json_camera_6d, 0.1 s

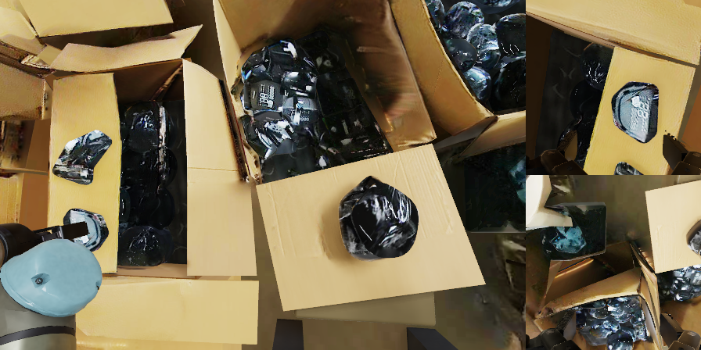R 506 100 165, 10 -37 92, -99 -2 11, 87. L -408 122 526, -8 7 99, -96 25 -9, 88. Camera 847, -12 -12 -99
{"right": {"position": [0.506, 0.100, 0.165], "rotation": [0.026, 0.927, 0.374, -0.994, -0.015, 0.107], "gripper": 0.087}, "left": {"position": [-0.408, 0.122, 0.526], "rotation": [0.255, 0.966, -0.051, -0.964, 0.250, -0.091], "gripper": 0.088}}

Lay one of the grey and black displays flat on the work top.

{"right": {"position": [0.506, 0.100, 0.165], "rotation": [0.026, 0.927, 0.374, -0.994, -0.015, 0.107], "gripper": 0.087}, "left": {"position": [-0.448, 0.126, 0.575], "rotation": [0.283, 0.954, -0.096, -0.955, 0.270, -0.125], "gripper": 0.088}}
